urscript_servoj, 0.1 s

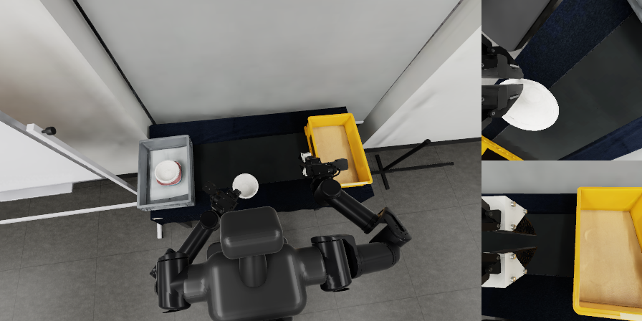R joints -5 -61 28 -123 -145 -40 -56, 481 -330 192, 47 1 -88, -88 -3 -47, 26. L joints -1 22 -39 -108 104 2 66, 354 19 139, 31 -30 -90, 66 -62 43, 9. Camera 45 17 1477, 35 -2 -94, -11 -99 -2
servoj([-0.0868, -1.0584, 0.4848, -2.1471, -2.5305, -0.7060, -0.9785]) # right
rq_move(176) # right
servoj([-0.0110, 0.3918, -0.6886, -1.8870, 1.8167, 0.0394, 1.1483]) # left
rq_move(229) # left

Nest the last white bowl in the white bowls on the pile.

rq_move(175) # right
servoj([-0.0072, 0.3988, -0.6788, -1.9173, 1.8232, 0.0384, 1.1612]) # left
rq_move(239) # left
